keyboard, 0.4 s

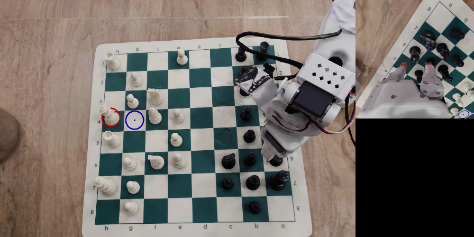R 98 500 141, -1 100 2, -80 0 -59, 29. Camera 558, -9 93 35, 100 10 0

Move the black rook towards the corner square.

> d6 f16 s6 k1 j1
